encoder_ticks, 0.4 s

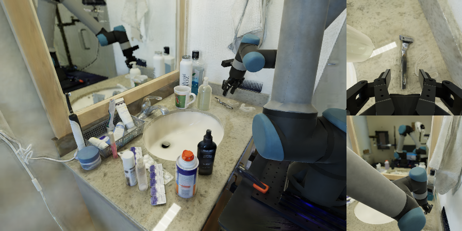R joints -241 -70 119 -151 -81 -36, 418 -395 88, 23 -11 -97, -41 -91 1, 49. Camera 142 537 490, 49 -71 -51, -82 -57 0
-690,1251,3407,325,1121,1640,49

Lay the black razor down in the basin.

-680,1323,3402,256,1120,1650,33
